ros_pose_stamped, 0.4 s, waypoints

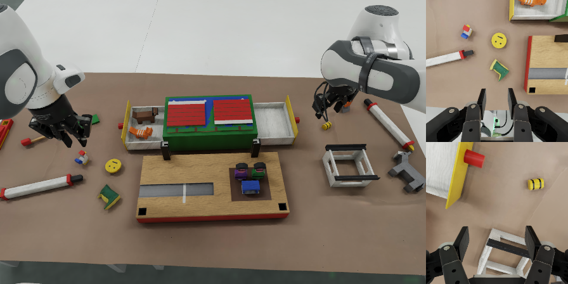R 596 -360 157, 0 1 -100, 40 -91 -1, 70. L 379 349 264, 0 0 -100, 7 -100 0, 34. Camera -2 -10 827, 57 2 -82, 4 -100 0
right_pose: {position: {x: 0.5962, y: -0.3596, z: 0.1569}, orientation: {x: -0.978, y: -0.206, z: -0.002, w: 0.003}}
right_gripper: {position: 0.0696}
left_pose: {position: {x: 0.3788, y: 0.3487, z: 0.2639}, orientation: {x: 0.999, y: 0.036, z: 0.001, w: 0.001}}
left_gripper: {position: 0.0341}

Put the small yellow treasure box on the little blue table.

right_pose: {position: {x: 0.6605, y: -0.4203, z: 0.0549}, orientation: {x: -0.961, y: -0.277, z: 0.001, w: 0.000}}
right_gripper: {position: 0.0697}
left_pose: {position: {x: 0.3790, y: 0.3485, z: 0.2639}, orientation: {x: 0.999, y: 0.036, z: 0.001, w: 0.001}}
left_gripper: {position: 0.0338}
